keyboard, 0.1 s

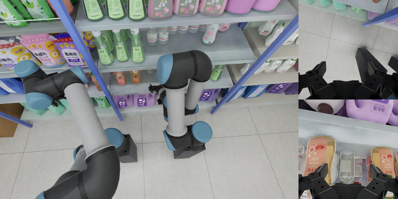R 35 938 610, -26 53 81, -95 0 -30, 85. L -477 728 356, 0 100 -2, 95 1 31, 85. Camera 1029, -2 89 45, 100 2 0

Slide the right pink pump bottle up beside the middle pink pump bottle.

R> d19 f1 w6 i1 q3
